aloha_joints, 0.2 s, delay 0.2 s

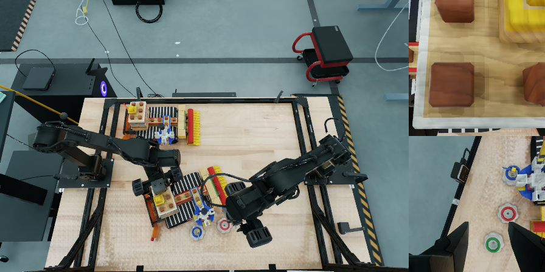R joints 29 110 121 -76 -6 13, -227 -82 267, -32 29 -90, 92 33 -22, 35. L joints -4 87 55 -45 29 62, -100 166 104, -47 -17 -86, -36 93 1, 63. Camera -304 19 1016, 43 -1 -90, -1 -100 0
[-0.065, 1.525, 0.964, -0.779, 0.500, 1.081, 0.79, 0.502, 1.918, 2.113, -1.333, -0.110, 0.233, 0.44]

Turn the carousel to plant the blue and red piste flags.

[0.029, 1.780, 1.248, -0.923, 0.525, 1.342, 0.28, 0.659, 1.978, 2.135, -1.447, 0.331, 0.839, 0.45]
